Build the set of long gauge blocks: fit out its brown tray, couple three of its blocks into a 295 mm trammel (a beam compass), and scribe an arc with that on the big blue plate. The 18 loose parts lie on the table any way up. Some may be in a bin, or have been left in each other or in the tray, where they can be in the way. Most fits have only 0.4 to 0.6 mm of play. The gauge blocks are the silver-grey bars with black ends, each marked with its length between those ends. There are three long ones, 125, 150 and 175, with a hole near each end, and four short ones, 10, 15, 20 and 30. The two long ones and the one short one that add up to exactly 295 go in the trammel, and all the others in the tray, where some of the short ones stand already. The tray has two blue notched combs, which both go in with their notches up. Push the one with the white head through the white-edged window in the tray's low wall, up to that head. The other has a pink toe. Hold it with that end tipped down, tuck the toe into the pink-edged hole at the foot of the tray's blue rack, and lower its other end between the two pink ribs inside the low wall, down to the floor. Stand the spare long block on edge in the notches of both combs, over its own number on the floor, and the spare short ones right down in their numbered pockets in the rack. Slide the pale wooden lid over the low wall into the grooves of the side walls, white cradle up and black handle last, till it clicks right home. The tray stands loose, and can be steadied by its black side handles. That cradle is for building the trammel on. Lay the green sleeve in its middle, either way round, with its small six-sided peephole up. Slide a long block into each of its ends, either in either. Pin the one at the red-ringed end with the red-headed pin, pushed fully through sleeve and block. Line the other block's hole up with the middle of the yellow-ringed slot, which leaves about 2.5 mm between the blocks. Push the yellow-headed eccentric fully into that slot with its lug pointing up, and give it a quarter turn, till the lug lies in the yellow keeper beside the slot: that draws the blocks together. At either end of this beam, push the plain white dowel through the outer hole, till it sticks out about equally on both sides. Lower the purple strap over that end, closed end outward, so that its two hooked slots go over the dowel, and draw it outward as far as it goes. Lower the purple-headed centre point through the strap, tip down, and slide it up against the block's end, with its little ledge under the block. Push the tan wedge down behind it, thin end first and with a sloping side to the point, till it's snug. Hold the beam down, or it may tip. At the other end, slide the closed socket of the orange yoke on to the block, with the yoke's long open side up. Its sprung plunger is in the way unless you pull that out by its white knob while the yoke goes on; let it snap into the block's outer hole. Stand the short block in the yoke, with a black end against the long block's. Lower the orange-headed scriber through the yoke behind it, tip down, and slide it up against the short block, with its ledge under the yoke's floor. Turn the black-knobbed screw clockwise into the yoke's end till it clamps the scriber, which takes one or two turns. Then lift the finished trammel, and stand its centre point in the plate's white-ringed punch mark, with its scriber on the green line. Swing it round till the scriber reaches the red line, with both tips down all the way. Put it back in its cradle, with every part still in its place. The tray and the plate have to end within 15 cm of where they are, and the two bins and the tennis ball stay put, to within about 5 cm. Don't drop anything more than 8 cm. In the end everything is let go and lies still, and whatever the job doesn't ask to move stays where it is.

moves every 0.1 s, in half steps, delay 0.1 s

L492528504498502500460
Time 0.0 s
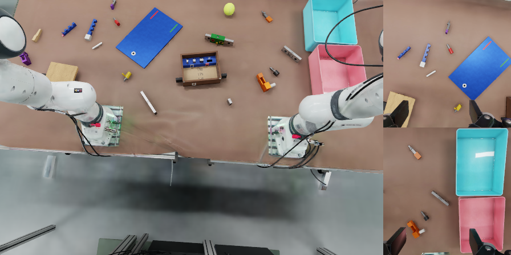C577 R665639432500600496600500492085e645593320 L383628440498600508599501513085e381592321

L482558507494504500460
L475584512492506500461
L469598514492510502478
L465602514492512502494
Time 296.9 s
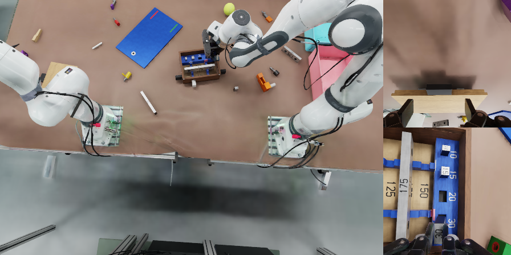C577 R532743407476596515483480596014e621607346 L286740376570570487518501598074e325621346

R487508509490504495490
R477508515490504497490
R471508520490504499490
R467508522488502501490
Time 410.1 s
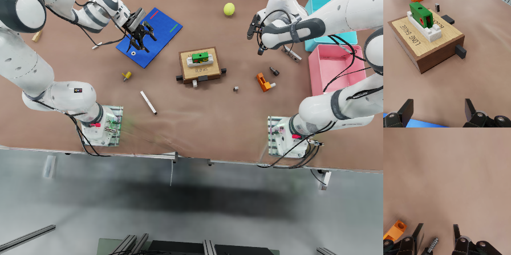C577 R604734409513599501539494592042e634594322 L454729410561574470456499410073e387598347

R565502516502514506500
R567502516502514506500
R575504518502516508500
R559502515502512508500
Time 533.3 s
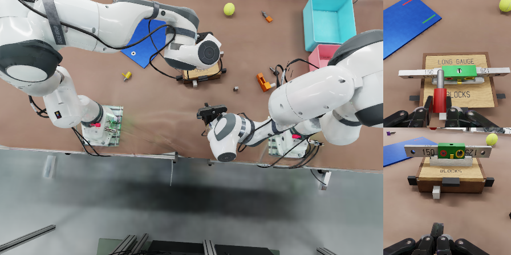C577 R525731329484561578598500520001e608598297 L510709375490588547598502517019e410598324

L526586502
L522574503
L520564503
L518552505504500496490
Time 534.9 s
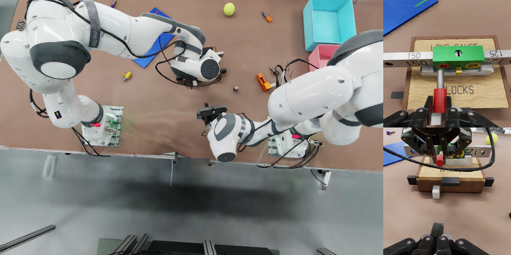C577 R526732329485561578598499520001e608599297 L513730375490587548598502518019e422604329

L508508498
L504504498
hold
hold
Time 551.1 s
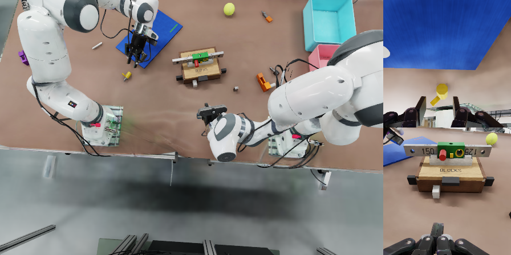C577 R526732329485561578598500520001e608599297 L419749393458563435584500445040e410617367

L480534465
L482530467
L484526471
L489520479
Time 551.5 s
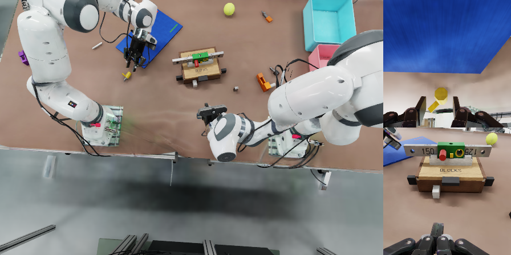C577 R526732329485561578598500520001e608599297 L416753389457563435584500445040e410617367

L489518481
L489518483
L489518481
L487520479
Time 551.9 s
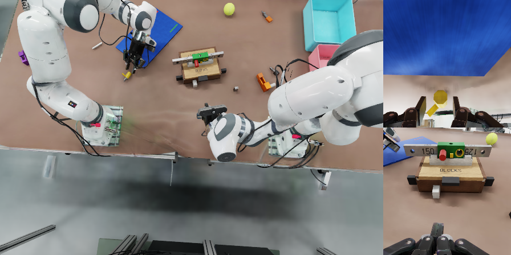C577 R526732329485561578598500520001e608599297 L415754387457563435584500445040e410617367

L489516481
L491514485
L493510488
L496508492
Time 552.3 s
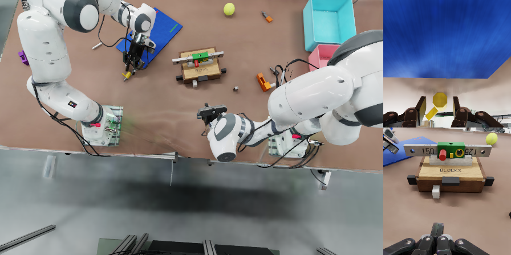C577 R526732329485561578598500520001e608599297 L414756386457563435584500445040e410617367

L496508492
L496508492
L496506492
L496502494
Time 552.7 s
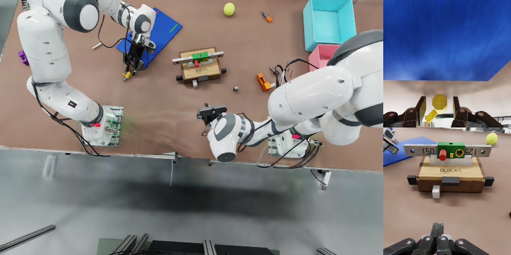C577 R526732329485561578598500520001e608599297 L414757386458563435584500445040e410617367

L498498496
L498496500
hold
hold
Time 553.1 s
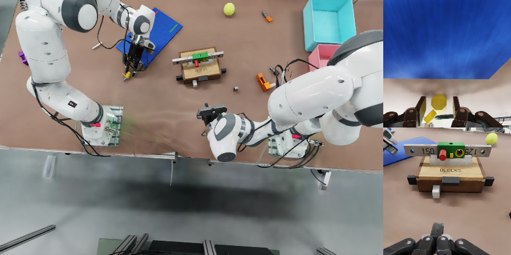C577 R526732329485561578598500520001e608599297 L414757385458564436583499445040e410616366

hold
hold
L498502502500500502460
L500502502500500502460
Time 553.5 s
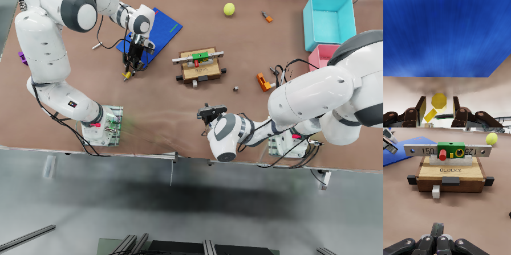C577 R526732329485561578598500520001e608599297 L414756385458564436583499445039e409616366

L500502502500500502462
L500502502500500502478
L500502502500500502478
L500502502500500502478
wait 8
R523490517494500500500 L500488502
R546482531488502499500 L500472502
R569472546482502499500 L498458502
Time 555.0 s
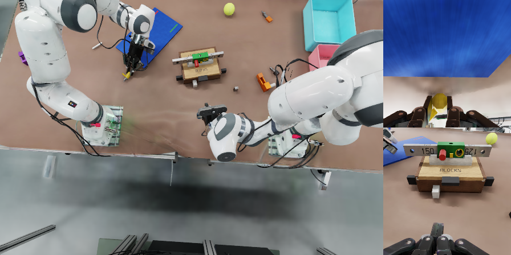C577 R526732330485562577598499520001e609598298 L414756385458564436584499445022e409616366

R565468540484502501500 L500458502
R575460542484502503500 L500436502
R582458539482502503500 L498414500
R591458543480502503500 L498396500
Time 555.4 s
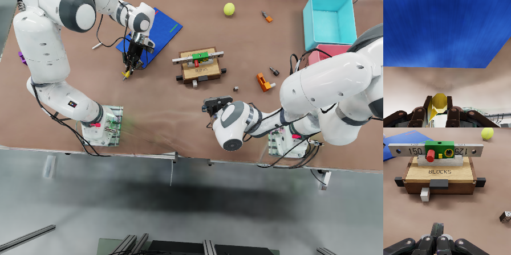C577 R533729336487567573598500518001e618595301 L414753385458563435584499445022e409614365

R574466534484502503500 L498412500
R576466534484502503500 L496406500
R576466532482502503500 L494404496
R582468537480502501500 L492394492
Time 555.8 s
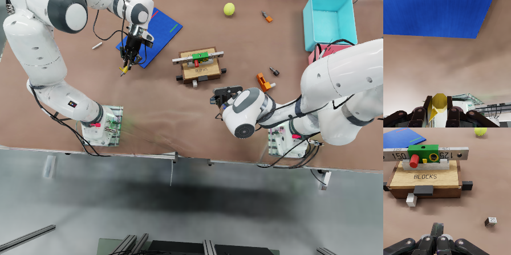C577 R543725343487572568599501517001e632592303 L415741386458563435584499445022e406609360

R570472530482502503500 L492412492
R574468532482502503500 L494406494
R578468531480504503500 L494404494502502498490
R586466535478504503500 L492394494
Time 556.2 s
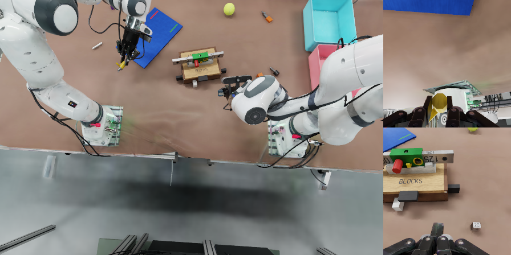C577 R552721349489577563599502515001e645591304 L415729386458563435584499446022e402605354

R568474524482502505500 L494416496
R570472524482502505500 L498420498504504496490
R574472524480502505500 L502424498506506492490
R580472529478502503500 L506420498506508492490
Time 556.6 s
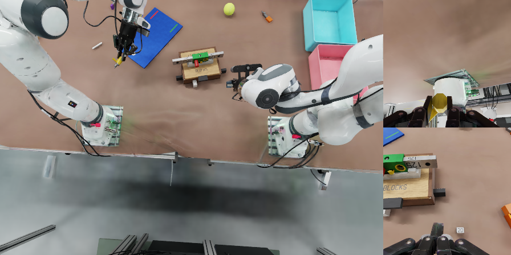C577 R561718356491582557599502512001e660593304 L415718385458564435584499445022e399601348

R563476522482502505500 L504434498504508492490
R565474522484502505500 L508438500505510488490
R569474522482502505500 L514444499505512484490
R580472529480504503500 L518444497505514482490
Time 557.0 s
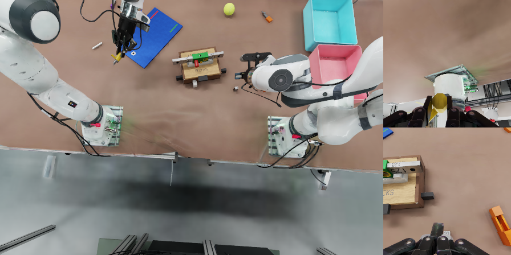C577 R570714362492586550599503511001e673598302 L417710385459567438583499444022e397598343

R563478520484502503500 L514454495503512484490
R565476520484502503500 L522460493505514482490
R567478520482502503500 L530468492507518478490
R576476528480504501500 L537472490506520474490
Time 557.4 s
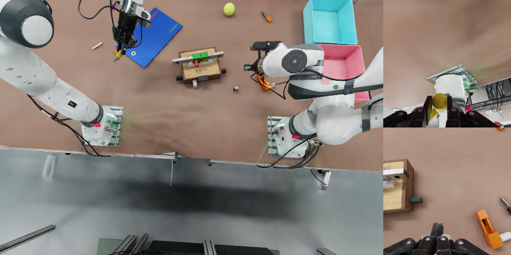C577 R580710368493590544600504508001e685603299 L420705386459571442580496439022e395596339

R557482519484502503500 L531478490507516476490
R557476523484502503500 L537484486508518473490
R560472526482504503500e564556490 L543492483510520471490
R570468536480504501500e560554492 L549496479510522467490
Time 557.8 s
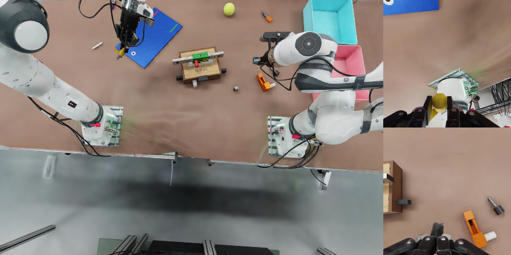C577 R590707373494593537600504506001e693610296 L425703387460576449574493433022e394595335

R552474529484504503500 L539496478508518473490
R554472531482504503500 L539494476508520473490
R558474531482504501500 L543494477510522471490
R568470538480504499500 L549494479512524467490
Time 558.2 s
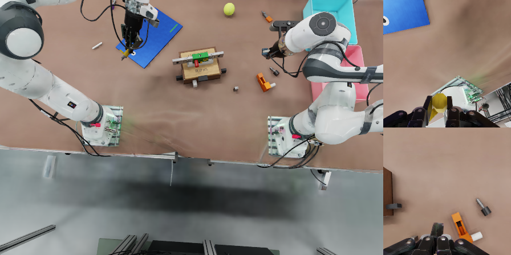C577 R599703379495595530600504504001e699614295 L431703386463582457566491426022e393594331

R552476529484502501500 L539494478508518473490
R554474531482504501500 L539492478508520473490
R558476531482504501500 L541492478510522473490
R568472538478504499500 L549494479512526471490
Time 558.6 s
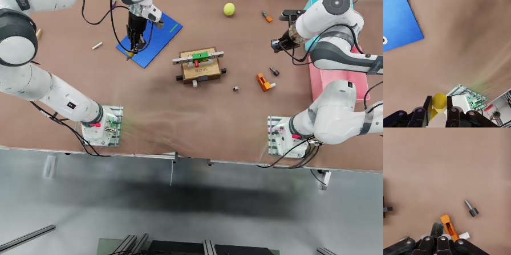C577 R608700385497597523600503501001e700616294 L437703386467588465558489419022e391593327

R552478531482504501500 L539494478509520475490
R554476533482504501500 L539492478509522475490
R558476535482504499500 L541492480511524475490
R567474540480504497500 L547494481512528473490
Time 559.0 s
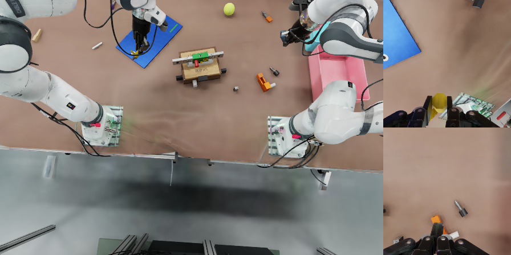C577 R617696391497599516600503499001e701617294 L444703385471592473548490413022e389592323

R552480533482504497500 L537492480511522477490
R552480539482504497500 L537492478511522479490
R555480541480504495500 L539490480513524479490
R563478548477506491500e461458544 L545492481515528477490
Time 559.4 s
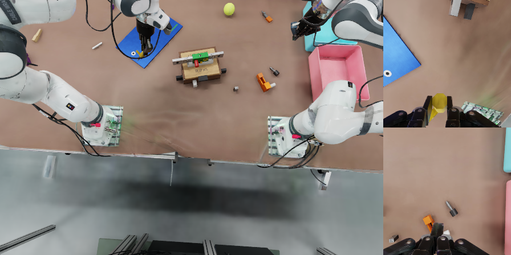C577 R626692396496599509600504497001e702618295 L450703385476595482538493408022e388592319

R547484541481504491500e460458542 L533492482511524481490
R526490531486504493500 L539490484515530479490
R507498516490502493500 L549490485521536479490
R498504506492500492500 L561490486527544476490
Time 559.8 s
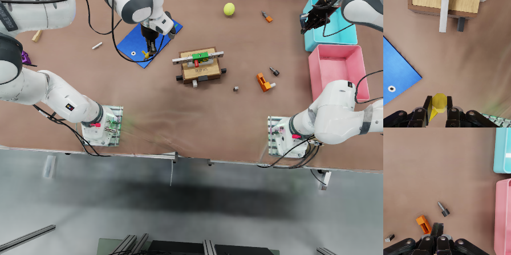C577 R634689401497600503600504495001e699615297 L458703384482598491527496404022e387592316

R496506502494500494500 L567490484531546478490
R498506500494500494500 L565488486535550482490
R498504502494500496500 L562488490537550484490
L562486494537550488490
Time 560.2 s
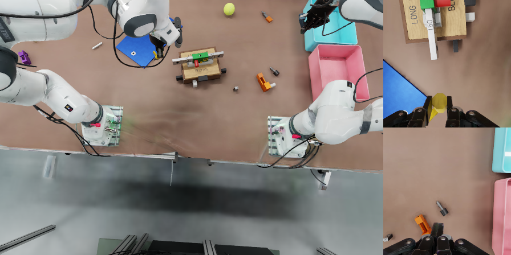C577 R633689401499600501600501496001e698613299 L470704382491599508507508401022e385592312

L562486494537548490490
L562486496540548492490
L564486496540548492490
L566488494540546494490
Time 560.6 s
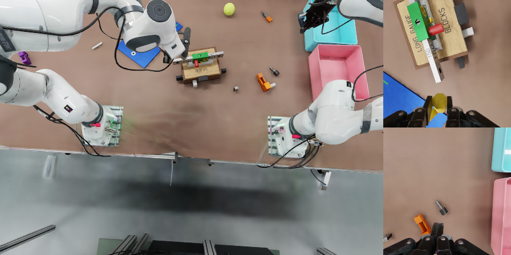C577 R633690402500600500600500495001e697612301 L482703381500596527485526405022e385592310

L568488494540542496490
L570490494542540497490
L574492498542538499490
L576498499540536500490
